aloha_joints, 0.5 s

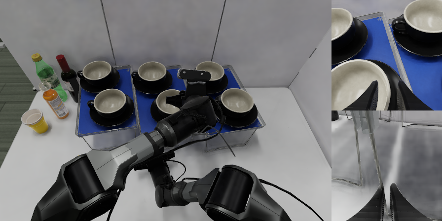R joints 62 136 -66 51 -52 -23, 369 73 41, 88 33 -34, 35 -94 0, 5. L joints -55 127 -121 48 62 -63, 440 -62 234, 77 1 -63, -5 -100 -8, 21. Camera 1 8 732, 61 0 -79, 0 -100 0
[-0.954, 2.215, -2.103, 0.839, 1.083, -1.106, 0.21, 1.080, 2.379, -1.149, 0.895, -0.906, -0.393, 0.05]

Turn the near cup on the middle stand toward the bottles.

[-0.936, 2.247, -2.061, 0.868, 1.021, -1.146, 0.22, 1.080, 2.379, -1.149, 0.895, -0.906, -0.393, 0.00]
